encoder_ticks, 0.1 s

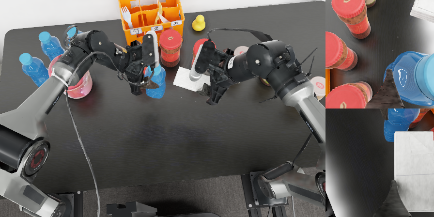R joints 21 75 -64 20 63 -50, 255 -135 214, 21 40 -89, 90 -43 2, 49. L joints -30 101 -84 -36 60 75, 307 -7 178, -1 -57 -82, -100 6 -3, 54. Camera -46 -5 895, 34 -2 -94, -11 -99 -1
2286,2899,1319,2278,2761,1474,49,1708,3196,1095,1636,2730,2906,54

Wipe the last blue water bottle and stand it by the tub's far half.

2299,2931,1293,2278,2768,1477,34,1709,3196,1103,1616,2748,2914,38
